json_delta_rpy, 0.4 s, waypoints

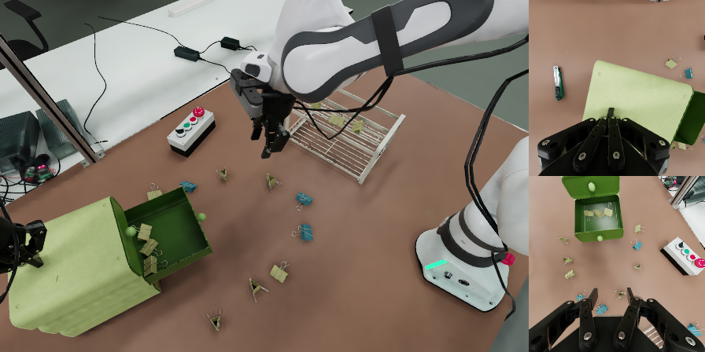R 488 -311 237, 8 30 -95, 94 -35 -3, 63. L 582 196 234, 0 -1 -100, -1 -100 1, 0. Camera 153 3 780, 40 -39 -83, -70 -72 0

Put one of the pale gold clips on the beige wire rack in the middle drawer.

{"right": {"position": {"x": -14.7, "y": -122.3, "z": 0.6}, "rotation": {"roll": -9.6, "pitch": 0.3, "yaw": 16.3}}, "left": {"position": {"x": 0.0, "y": 0.0, "z": -9.2}, "rotation": {"roll": -0.1, "pitch": 0.3, "yaw": 0.0}}}
